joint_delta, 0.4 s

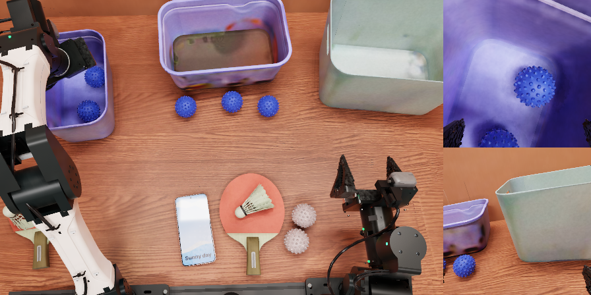R joints -7 1 0 -1 -8 9, 242 -258 183, 100 0 -3, -1 -99 -16, 93. L joints 15 127 112 -51 5 -12, 515 367 122, 41 2 -91, 40 -90 17, 82. Camera 20 34 893, 35 -1 -94, -3 -100 0

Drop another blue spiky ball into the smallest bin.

L442284275639504581501
